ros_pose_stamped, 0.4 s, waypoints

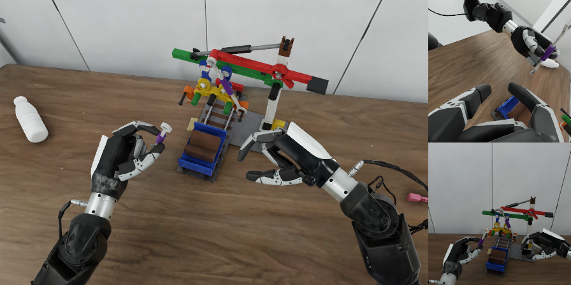R 421 -72 198, -30 84 -46, 74 50 44, 21, tips -8 135 177, -5 176 172, -12 129 110, -34 125 105, -51 127 109. L 455 92 204, 29 -91 30, 89 37 27, 11, tips 50 141 167, 46 173 161, 41 132 105, 62 128 97, 78 128 96. Camera 170 -50 759, 46 6 -88, 12 -99 -1
right_pose: {position: {x: 0.4213, y: -0.0720, z: 0.1983}, orientation: {x: -0.298, y: -0.799, z: -0.400, w: 0.335}}
right_gripper: {position: 0.0206}
right_thumb: {thumb_x: -0.0082, thumb_y: 0.1346, thumb_z: 0.1771}
right_index: {index_x: -0.0052, index_y: 0.1762, index_z: 0.1716}
right_middle: {middle_x: -0.0122, middle_y: 0.1290, middle_z: 0.1103}
right_ring: {ring_x: -0.0341, ring_y: 0.1251, ring_z: 0.1050}
right_little: {little_x: -0.0508, little_y: 0.1269, little_z: 0.1089}
left_pose: {position: {x: 0.4548, y: 0.0924, z: 0.2037}, orientation: {x: 0.416, y: 0.424, z: -0.378, w: 0.710}}
left_gripper: {position: 0.0115}
left_thumb: {thumb_x: 0.0502, thumb_y: 0.1408, thumb_z: 0.1675}
left_index: {index_x: 0.0462, index_y: 0.1731, index_z: 0.1614}
left_middle: {middle_x: 0.0407, middle_y: 0.1318, middle_z: 0.1053}
left_ring: {ring_x: 0.0622, ring_y: 0.1283, ring_z: 0.0971}
left_little: {little_x: 0.0778, little_y: 0.1279, little_z: 0.0958}

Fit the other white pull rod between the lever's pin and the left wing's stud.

right_pose: {position: {x: 0.4441, y: -0.1507, z: 0.1945}, orientation: {x: -0.410, y: -0.798, z: -0.413, w: 0.154}}
right_gripper: {position: 0.0253}
right_index: {index_x: -0.0051, index_y: 0.1754, index_z: 0.1714}
left_pose: {position: {x: 0.5577, y: 0.0655, z: 0.1869}, orientation: {x: 0.398, y: 0.492, z: -0.300, w: 0.714}}
left_gripper: {position: 0.0000}
left_thumb: {thumb_x: 0.0502, thumb_y: 0.1407, thumb_z: 0.1675}
